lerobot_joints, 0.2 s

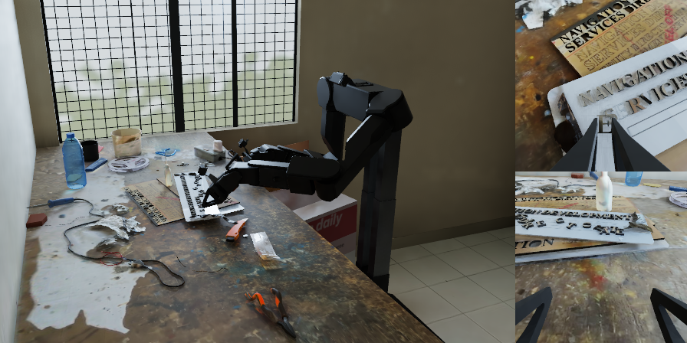R joints 2 6 -3 -112 -6 0 42, 441 -244 43, 93 -1 -37, -1 -100 1, 99. L joints 60 -21 -68 68 62 12 -44, 637 63 52, 59 -35 -73, -50 -86 1, 14. Camera 1046 1679 777, -33 -88 -34, -94 35 0
{"right_j1.pos": 2.1, "right_j2.pos": 6.2, "right_j3.pos": -2.7, "right_j4.pos": -112.1, "right_j5.pos": -6.4, "right_j6.pos": 0.3, "right_j7.pos": 42.0, "right_grip.pos": 99, "left_j1.pos": 60.0, "left_j2.pos": -21.0, "left_j3.pos": -68.4, "left_j4.pos": 67.7, "left_j5.pos": 62.0, "left_j6.pos": 12.1, "left_j7.pos": -44.2, "left_grip.pos": 14}

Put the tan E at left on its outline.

{"right_j1.pos": 2.1, "right_j2.pos": 6.2, "right_j3.pos": -2.7, "right_j4.pos": -112.1, "right_j5.pos": -6.4, "right_j6.pos": 0.3, "right_j7.pos": 42.0, "right_grip.pos": 99, "left_j1.pos": 59.3, "left_j2.pos": -17.9, "left_j3.pos": -67.6, "left_j4.pos": 70.7, "left_j5.pos": 60.2, "left_j6.pos": 23.4, "left_j7.pos": -45.6, "left_grip.pos": 11}
